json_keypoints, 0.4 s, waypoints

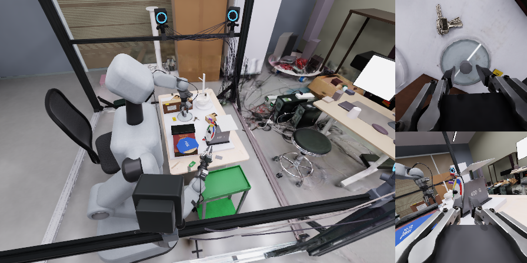R 412 124 95, 53 83 13, 81 -46 -35, 17. L 315 595 33, 0 0 -100, -81 -59 0, 49. Camera 126 -650 1070, 17 68 -71, 97 -23 1
{"right": {"points": [347.9, 23.9, 78.6, 397.0, 132.6, 101.2, 427.0, 115.5, 88.4]}, "left": {"points": [314.6, 595.9, 153.3, 287.1, 575.2, 33.3, 342.5, 615.4, 33.2]}}

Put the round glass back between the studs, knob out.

{"right": {"points": [347.8, 23.7, 79.2, 396.5, 132.5, 102.0, 427.1, 115.1, 88.9]}, "left": {"points": [315.5, 597.7, 145.3, 307.2, 591.4, 25.3, 323.3, 603.1, 25.3]}}
